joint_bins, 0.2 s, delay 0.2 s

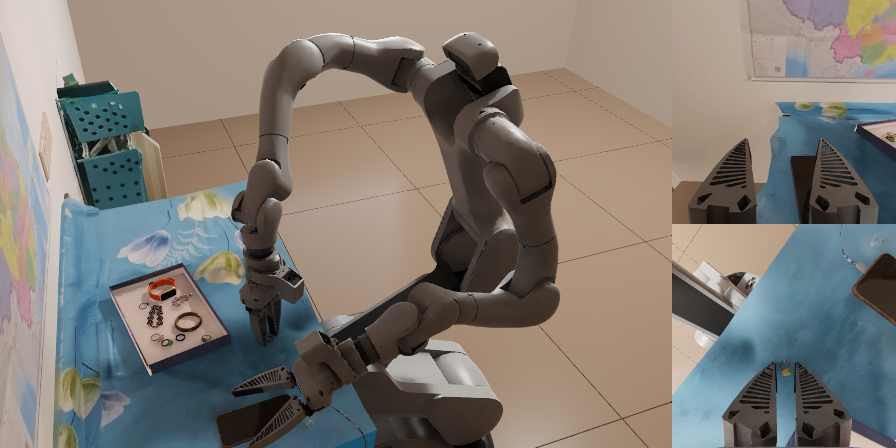R joints 40 4 -134 -84 50 -22 48, 316 59 15, 0 0 -100, 77 64 0, 33. L joints 91 5 -17 -136 -7 48 -12, 423 336 96, 93 0 -38, 0 -100 0, 119. Base. Camera 525 1131 1060, -27 -78 -56, -95 33 0

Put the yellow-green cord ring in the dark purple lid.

128 127 128 127 128 128 127 58 128 128 128 128 128 128 128 253 128 128 128
